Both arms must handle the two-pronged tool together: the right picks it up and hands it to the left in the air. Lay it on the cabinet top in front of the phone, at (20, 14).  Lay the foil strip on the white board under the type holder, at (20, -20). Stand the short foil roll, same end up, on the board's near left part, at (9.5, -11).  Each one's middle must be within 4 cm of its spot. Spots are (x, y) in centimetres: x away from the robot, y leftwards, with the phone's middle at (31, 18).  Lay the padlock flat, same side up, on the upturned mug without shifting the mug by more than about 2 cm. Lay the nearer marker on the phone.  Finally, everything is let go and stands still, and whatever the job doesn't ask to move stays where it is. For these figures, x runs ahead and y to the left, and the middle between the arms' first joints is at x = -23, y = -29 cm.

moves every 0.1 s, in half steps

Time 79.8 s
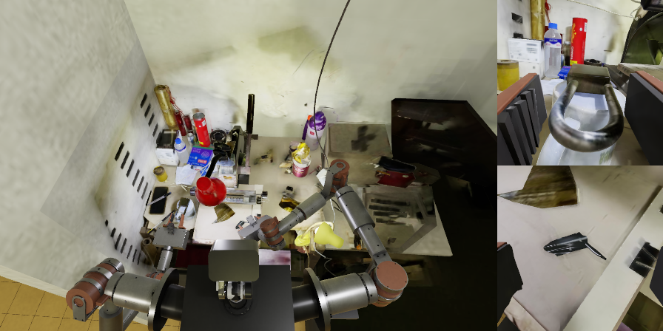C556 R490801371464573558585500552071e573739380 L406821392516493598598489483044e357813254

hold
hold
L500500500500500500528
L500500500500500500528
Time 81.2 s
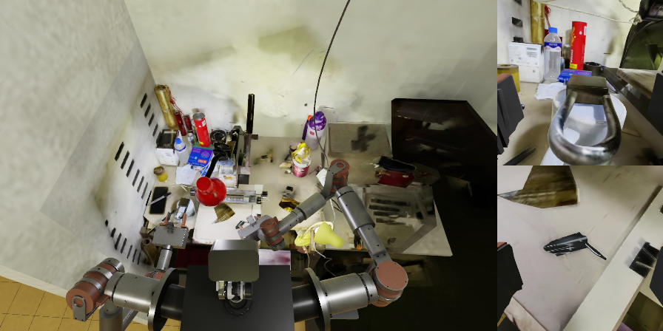C556 R490801371464573558585500552071e573739380 L406816392517492598598489483072e358812253

L498436494e528492474
L497468497e517496485
L498494499
hold
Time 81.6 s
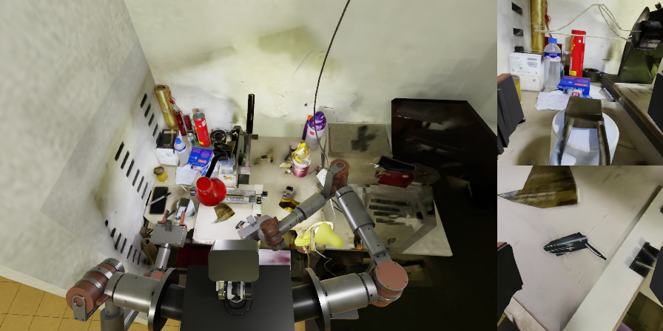C556 R490801371464573558585500552071e573739380 L406810391516492598598489483072e361812251

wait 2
L497494505502500499500e496504507
L488476518507494494500e501510518
L476450533513486488500e513520532
L463428547518480483500e523528548
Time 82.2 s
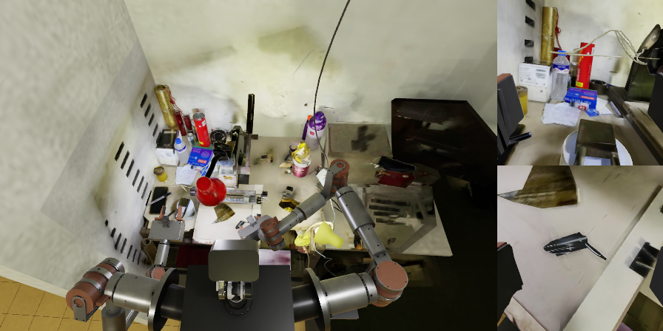C556 R490801371464573558585500552071e573739380 L401803396508484598598484489072e362814255

L448414555520476476500e529534561
L435408559523470471500e537536575
L423410562522466467500e542536588
L417420561517464464500e547534599
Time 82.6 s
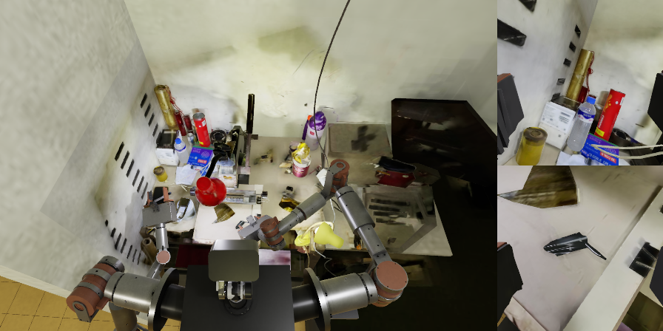C556 R490801371464573558585500552071e573739380 L386785409479471593592463509072e370821272

L416434558510464460500e550528609
L424452555505466455500e553520614
L436470556498470455500e557510621
L456488559490476455500e558500623
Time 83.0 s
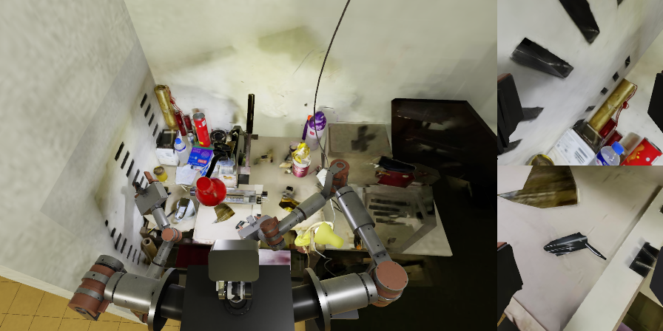C556 R490801371464573558585500552071e573739380 L369777420448483584571436530072e381825295

L481500561484482455500e558490623
L508506560480490458500e557482619
L532508560478500463500e554474610
L550506557474506465500e550466603
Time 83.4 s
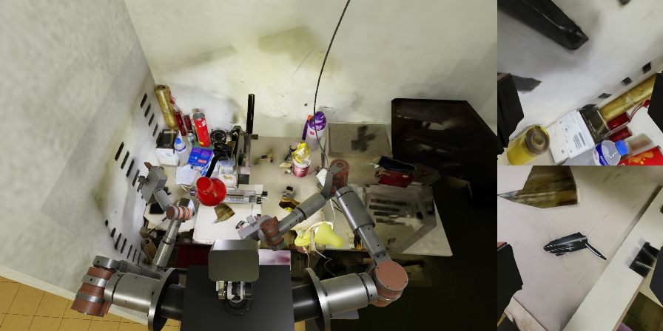C556 R490801371464573558585500552071e573739380 L372781432443514581547425547072e392821319

L563500549474512472500e546462595
L571492541477516477500e540462580
L568490531480516480500e535464567
L561488525484516488500e528468552
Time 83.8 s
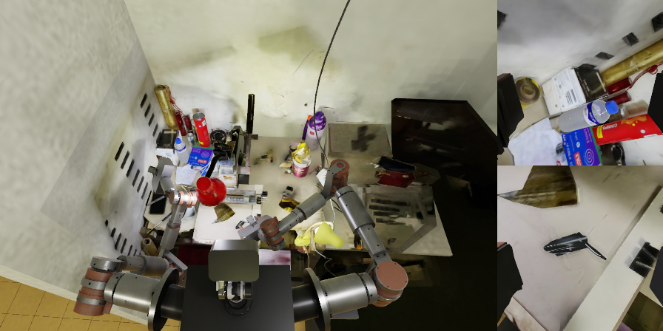C556 R490801371464573558585500552071e573739380 L385781440455537582541427555072e400814335

L548488516490512492500e520476536
L527492507495508495500e512486522
L511494503e505494509
hold
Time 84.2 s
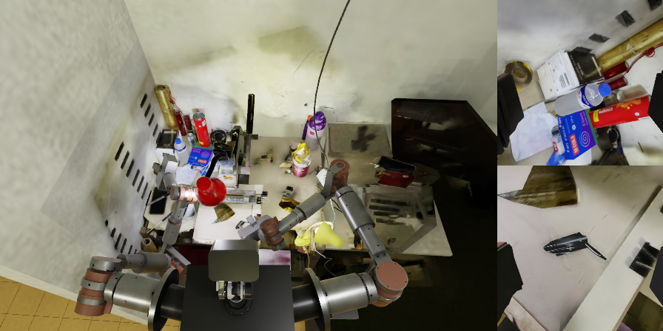C556 R490801371464573558585500552071e573739380 L391779442461541582542428556072e403811339

hold
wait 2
L499502504498500501500e501498504
L495508514495498503500e501492512
L490514525491496506500e499488521
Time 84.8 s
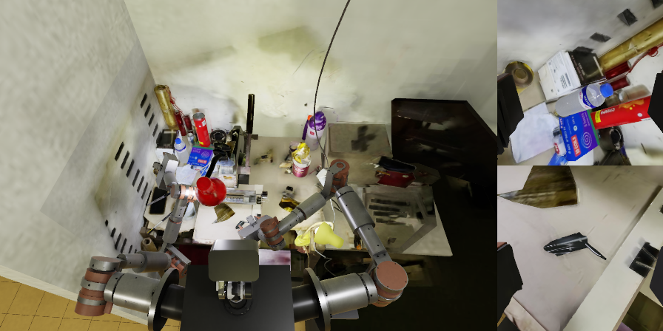C556 R490801371464573558585500552071e573739380 L390781444459543581542430558072e403810341

L485520537488494509500e499482529
L479526545482494511500e500476537
L472534551478492510500e499470544
L465540555475490509500e500464548
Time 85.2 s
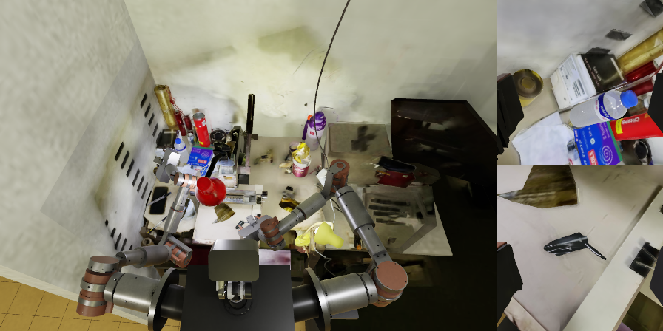C556 R490801371464573558585500552071e573739380 L386788454452551572544443569072e403804349

L459546554473490509500e499460550
L454550552470490506500e499456552
L452554544468490502500e500450554
L456558537467492501500e499446552
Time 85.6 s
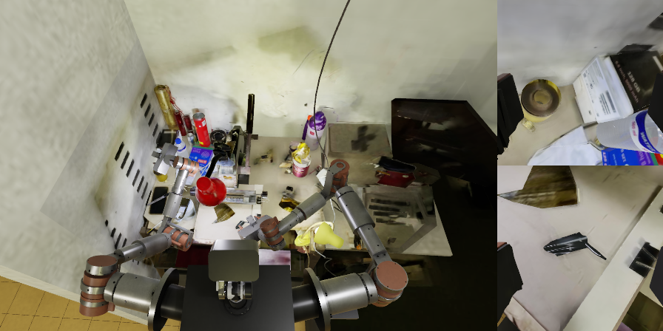C556 R490801371464573558585500552071e573739380 L376800464446563555541463583072e403795360

L460560527466492497500e499444550
L465560518465492493500e498442548
L475556509466494490500e497442544
L485552500468496490500e498444538
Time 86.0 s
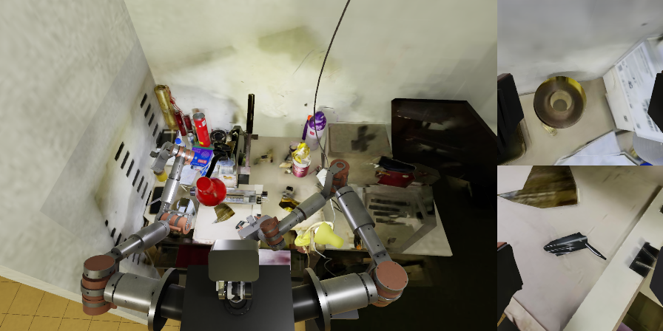C556 R490801371464573558585500552071e573739380 L370813466447578534535484592072e402783369

L495548495470498489500e499448533
L504542491474500488500e499452527
L510534489478500487500e500458523
L511528489483500490500e498466517
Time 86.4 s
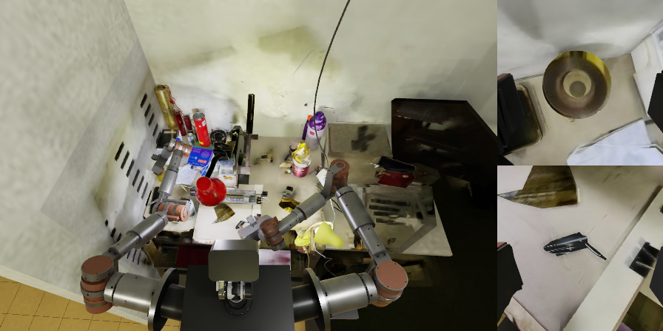C556 R490801371464573558585500552071e573739380 L371822464454587519534498594072e402774375

L510518491488500493500e499476513
L507510494493500496500e500486506
Le501494502
hold
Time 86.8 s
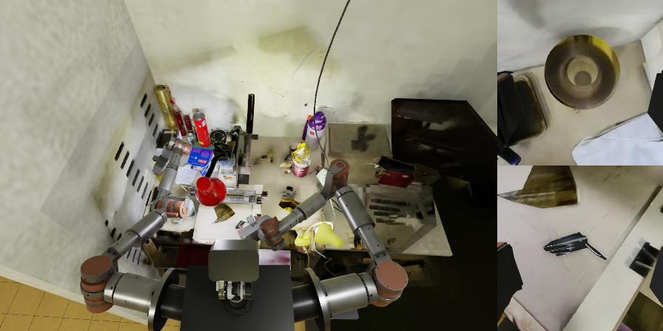C556 R490801371464573558585500552071e573739380 L372824463456589515534501594072e402771376

hold
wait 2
L494510502
L488522503
L486522504
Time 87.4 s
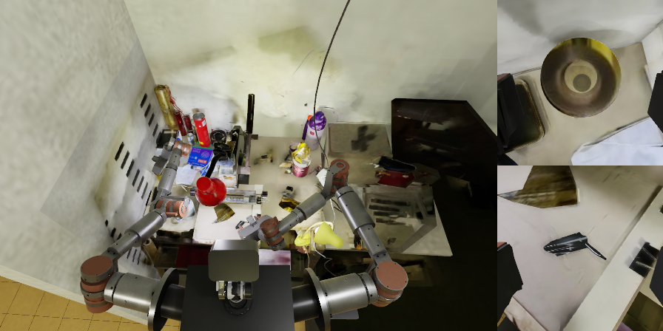C556 R490801371464573558585500552071e573739380 L371826464456589515535501594072e401771376

L488522503
L490526503
L490526503e480512501
L490522501e480510501
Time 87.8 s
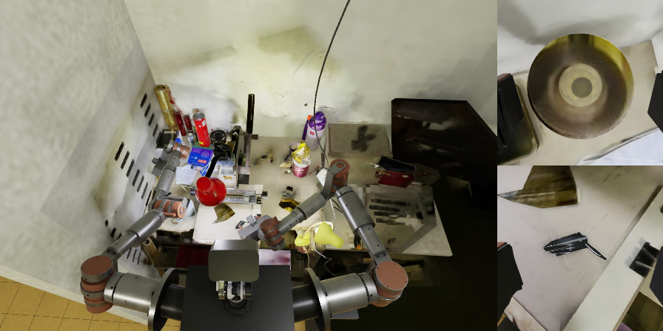C556 R490801371464573558585500552071e573739380 L369832465457589515534501594072e398772377

L488520501
L490520503
L492518502
L494514502
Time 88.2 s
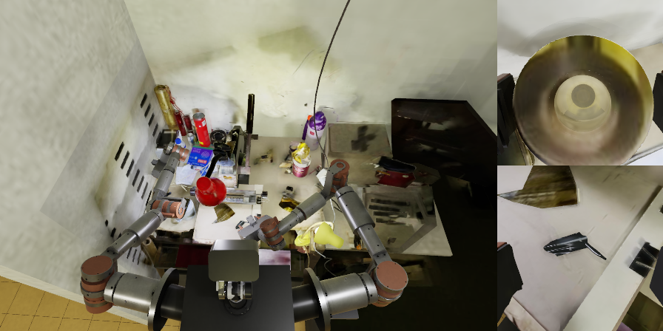C556 R490801371464573558585500552071e573739380 L367835465456589515535502594072e396772377

L496508501500500500495
L498502501500500500495
L500500500500500500490
L500500500500500500490
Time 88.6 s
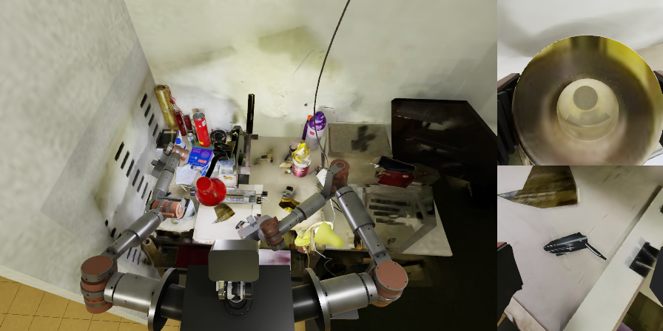C556 R490801371464573558585500552071e573739380 L367836465456589515535502594062e396772377

L500500500500500500490
L500500500500500500495
L500500500500500500495
L512472497500500500495
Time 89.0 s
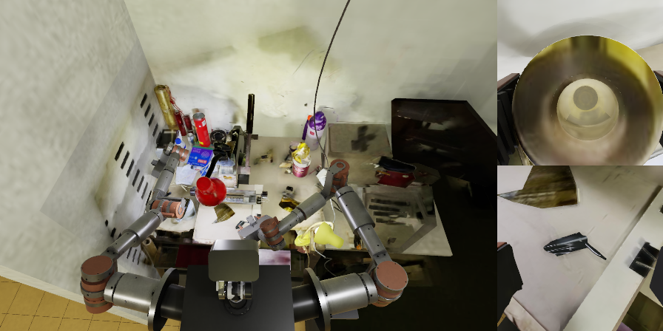C556 R490801371464573558585500552071e573739380 L367835464456589514534502594062e396772377

L523444492500500500505
L518464497
L506492500
hold
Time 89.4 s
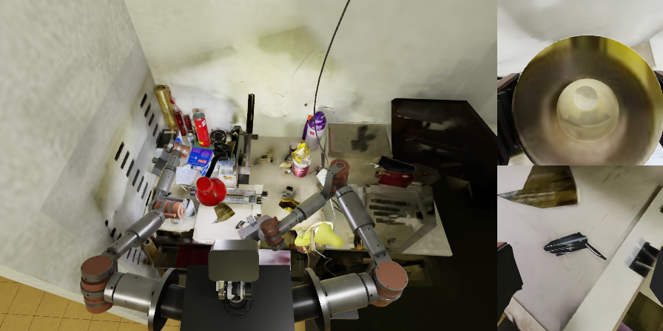C556 R490801371464573558585500552071e573739380 L370829464456589515534502594062e398772377

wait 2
L500498500499502498500e500502500
L504496501499504496500e498502501
L509492502498506492500e494500502
L514488505497512488500e492500502
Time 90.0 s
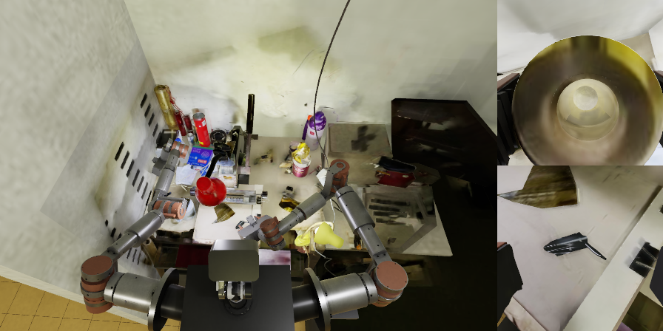C556 R490801371464573558585500552071e573739380 L372829464461591515538502592062e397773377

L518482506496516486500e490502503
L525476508498522484500e486502504
L532468510499528482500e484502502
L538462511499532480500e483500505
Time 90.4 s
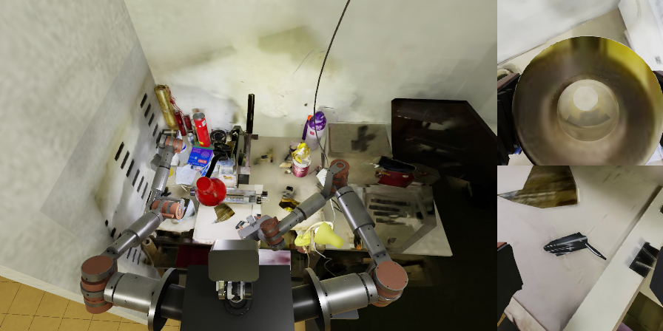C556 R490801371464573558585500552071e573739380 L378824466476595518554498584062e395773377

L546456510500538477500e481498505
L554446508504546476500e480500503
L562438506506552478500e478502504
L566430501509558479500e476498504
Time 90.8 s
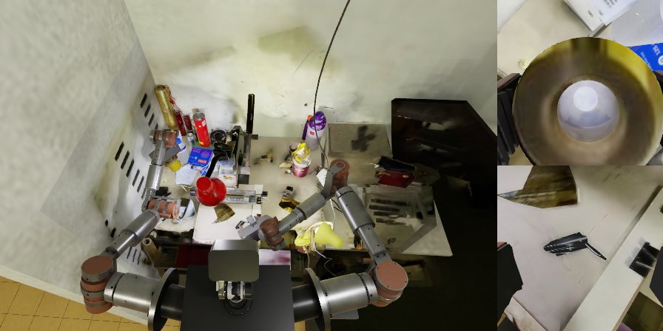C556 R490801371464573558585500552071e573739380 L391812467501597525579484559062e390772378

L573422493513566480500e476500504
L577414486518570483500e474500505
L580410475521576484500e474498505
L580408460524582488500e474498505
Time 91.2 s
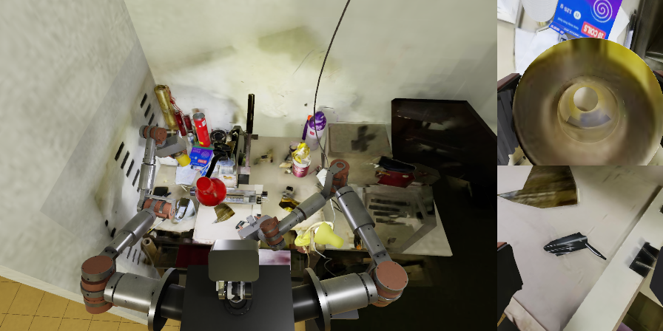C556 R490801371464573558585500552071e573739380 L408794462529591528595468505062e385772379

L578408444528584490500e474498503
L577410430531588494500e474500503
L571418417534590497500e474498503
L563426402537590498500e474498503
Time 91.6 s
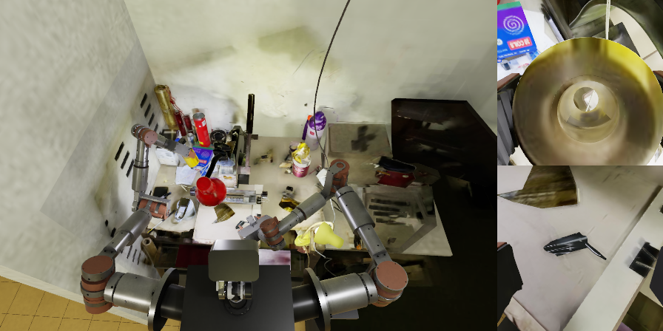C556 R490801371464573558585500552071e573739380 L424775446551583522573471438062e380771380

L554434392537592500500e474498503
L542446385538592502500e474494503
L530458380536590505500e476496502
L519468379537586507500e478496502
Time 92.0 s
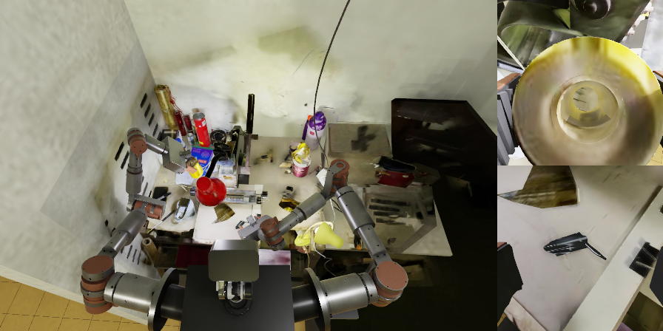C556 R490801371464573558585500552071e573739380 L433764421559581506515496401062e375771380

L509478380536584505500e477498500
L498488385533580506500e479498499
L491496395531574508500e482496501
L485502405529570507500e484496500
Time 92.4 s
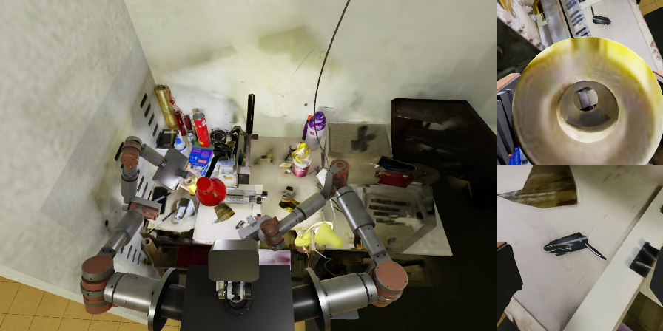C556 R490801371464573558585500552071e573739380 L432762397554584492458518411062e370770380

L479506414524564506500e484498500
L476508426520556505500e485498500
L478508440516546506500e490498501
L481508453514536505500e492498500
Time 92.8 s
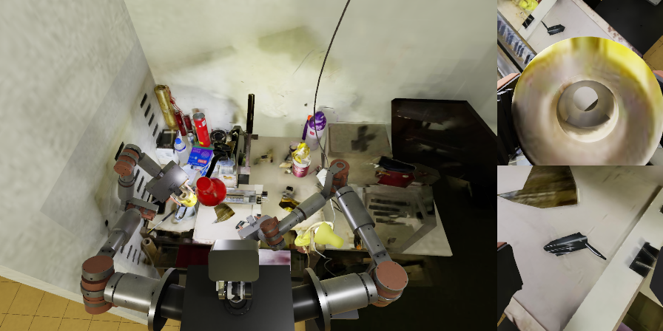C556 R490801371464573558585500552071e573739380 L428763383546588484427527437062e368770380

L487506468511526503500e494498500
L491504482504516501500e496500501
L496500493502506499500e498500501
hold
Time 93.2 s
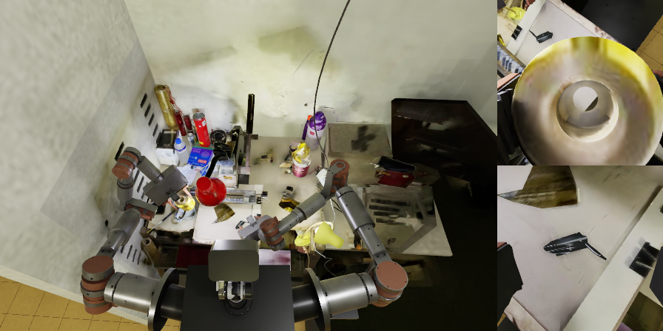C556 R490801371464573558585500552071e573739380 L426764379543589483421528445062e367770380

hold
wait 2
L506510498499504502500e500502500
L519536493495510505500e499512496
L534570487490518511500e499524490
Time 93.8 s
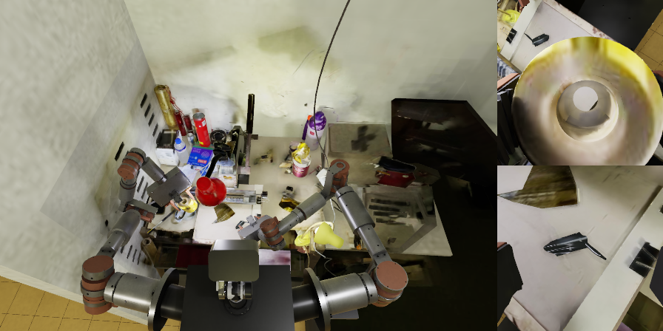C556 R490801371464573558585500552071e573739380 L429769378540589479417525449062e367772379

L544604478488526516500e500534485
L545626467486528516500e499538482
L539638459486528516500e499542480
L527632455488528516500e501538481
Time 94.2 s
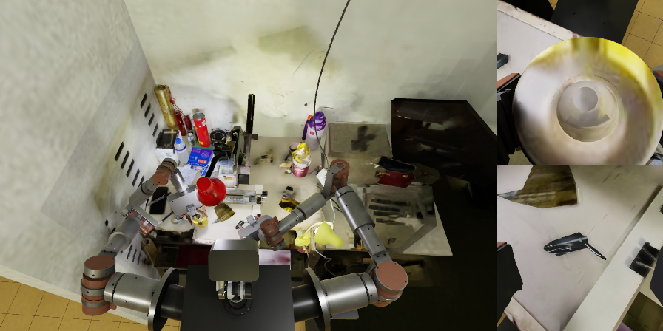C556 R490801371464573558585500552071e573739380 L438795371524590464407511466062e367779376

L518610458489524513500e502530485
L507568471494514508500e501518489
L501526487e498508494
L501504498
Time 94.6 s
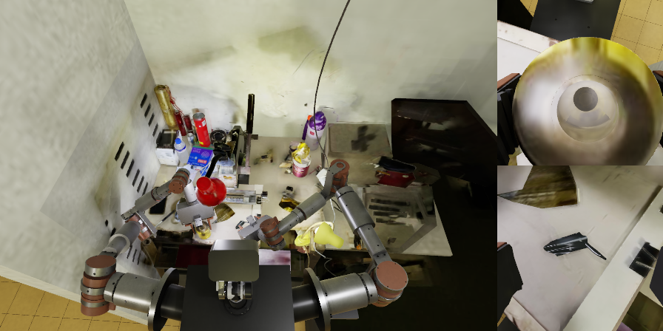C556 R490801371464573558585500552071e573739380 L440808366516589458404505474062e367783374

L500500500
hold
hold
L502500499500500500514
L500500500500500500510
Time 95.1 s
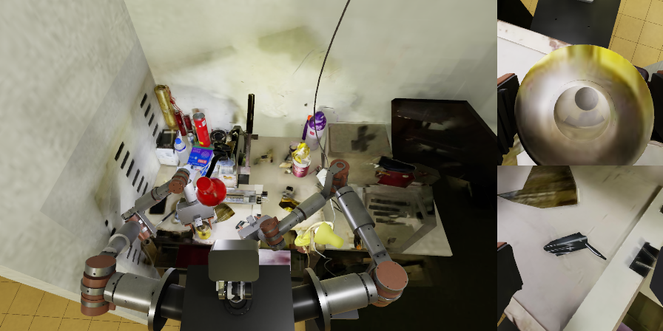C556 R490801371464573558585500552071e573739380 L440808366516590458404505474069e367783374

hold
hold
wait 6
L499470504e505482511
L497412511e515446533
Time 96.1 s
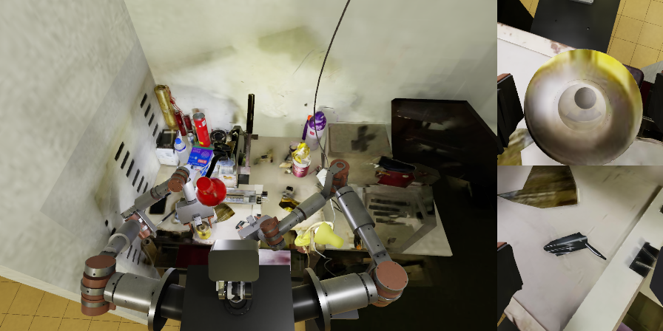C556 R490801371464573558585500552071e573739380 L439802367516589458403505474072e367780376

L497398513e516436537
L501446510e509466518
L499488504
hold
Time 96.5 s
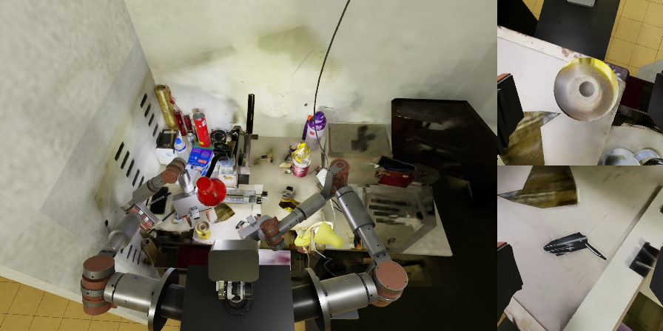C556 R490801371464573558585500552071e573739380 L439792369516590459404506474072e369773380

hold
hold
hold
hold
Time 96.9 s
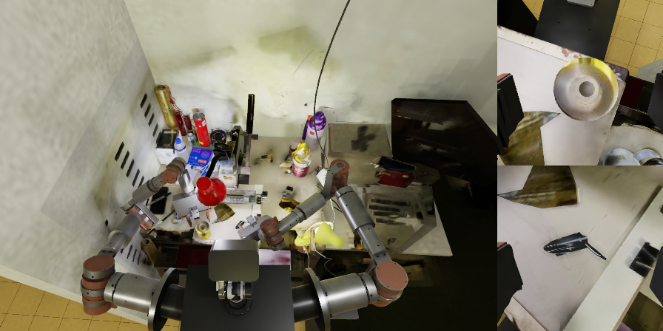C556 R490801371464573558585500552071e573739380 L439792369516590459404506474072e369773380

hold
hold
hold
hold
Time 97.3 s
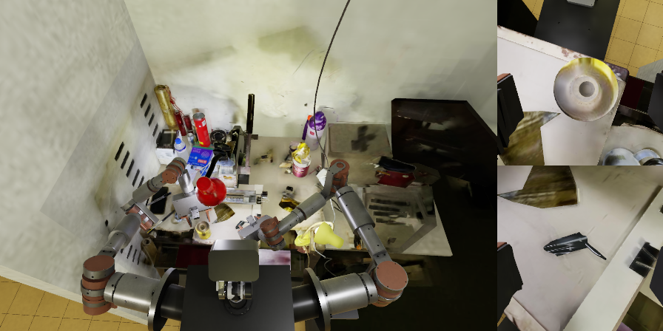C556 R490801371464573558585500552071e573739380 L439792369516590459404506474072e369773380

hold
hold
hold
hold
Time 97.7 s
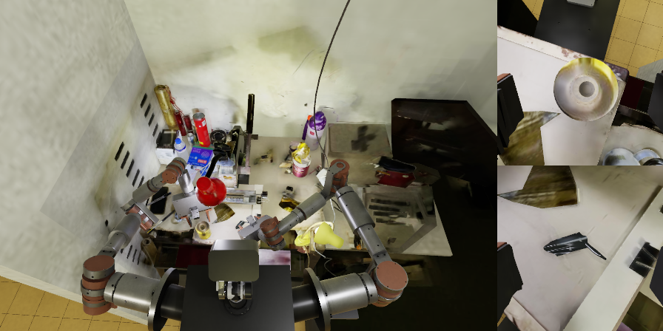C556 R490801371464573558585500552071e573739380 L439792369516590459404506474072e369773380

done
